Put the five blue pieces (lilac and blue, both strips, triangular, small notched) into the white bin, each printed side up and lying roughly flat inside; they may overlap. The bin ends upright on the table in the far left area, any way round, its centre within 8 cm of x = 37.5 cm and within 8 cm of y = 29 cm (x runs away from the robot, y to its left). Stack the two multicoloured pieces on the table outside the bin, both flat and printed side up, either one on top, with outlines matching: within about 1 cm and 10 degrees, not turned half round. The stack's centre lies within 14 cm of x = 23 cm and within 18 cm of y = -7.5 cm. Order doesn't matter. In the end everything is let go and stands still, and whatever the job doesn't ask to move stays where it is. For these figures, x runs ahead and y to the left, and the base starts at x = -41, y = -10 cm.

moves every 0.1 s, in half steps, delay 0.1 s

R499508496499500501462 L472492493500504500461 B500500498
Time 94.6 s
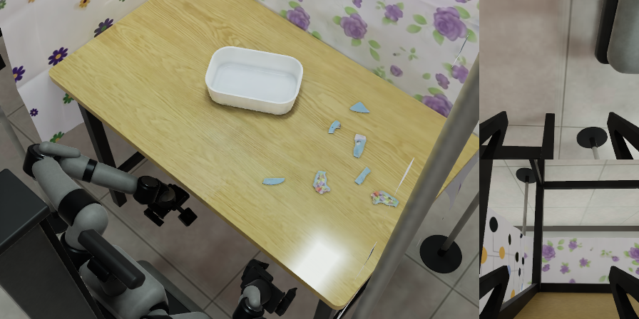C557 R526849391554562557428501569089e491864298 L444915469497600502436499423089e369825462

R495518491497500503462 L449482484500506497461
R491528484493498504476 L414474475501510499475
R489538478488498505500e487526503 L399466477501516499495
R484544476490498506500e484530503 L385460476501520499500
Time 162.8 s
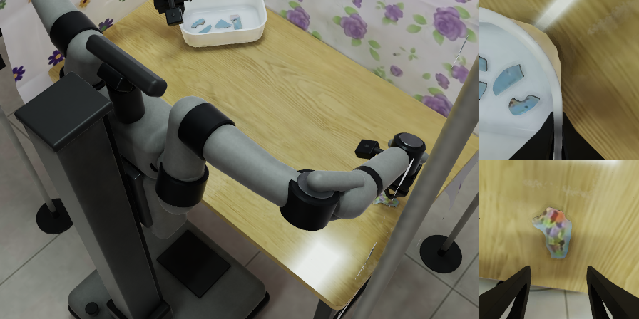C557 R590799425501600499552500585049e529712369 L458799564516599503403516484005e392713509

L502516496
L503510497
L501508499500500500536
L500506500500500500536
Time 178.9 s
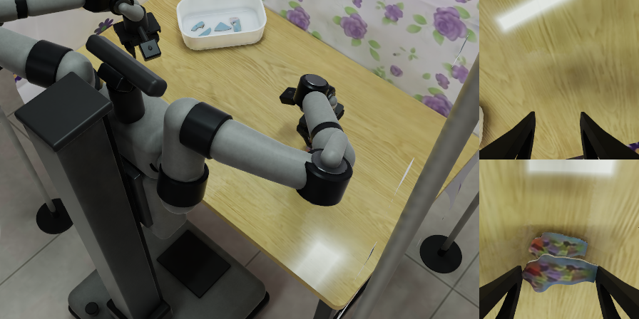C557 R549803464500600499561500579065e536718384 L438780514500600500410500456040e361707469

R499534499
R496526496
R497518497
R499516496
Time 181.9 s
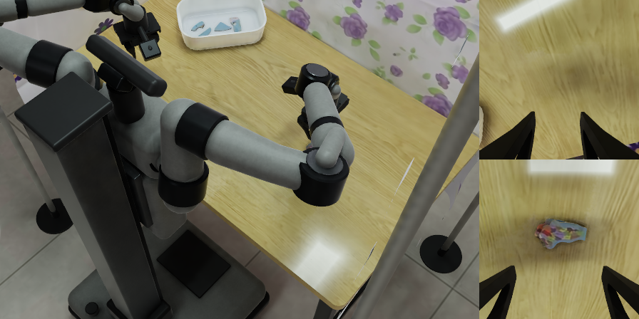C557 R549792464500600499562501579076e534713381 L438780514500600500410500456040e361707469

hold
hold
hold
hold
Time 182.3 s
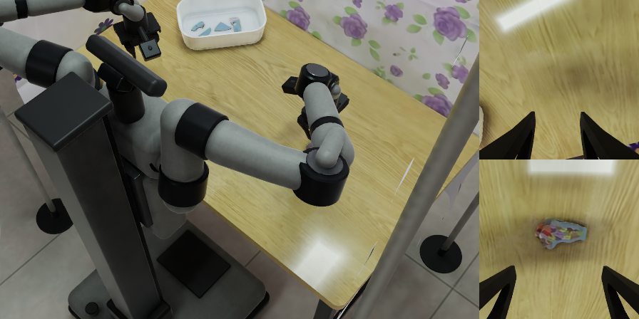C557 R549792464500600499562501579076e534713381 L438780514500600500410500456040e361707469

hold
hold
hold
hold
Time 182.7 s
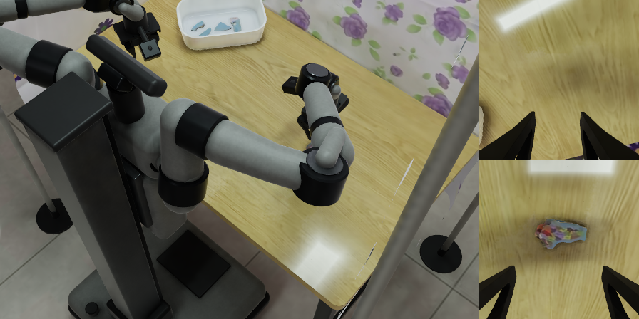C557 R549792464500600499562501579076e534713381 L438780514500600500410500456040e361707469

hold
hold
hold
hold
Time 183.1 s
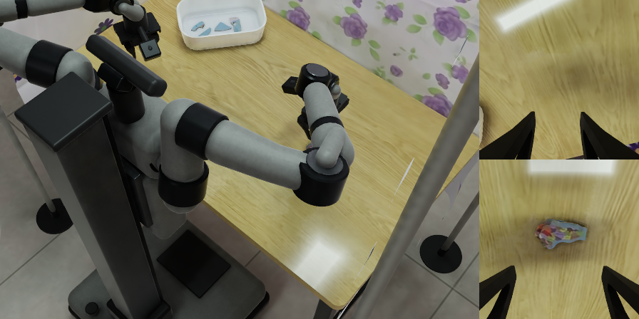C557 R549792464500600499562501579076e534713381 L438780514500600500410500456040e361707469

done
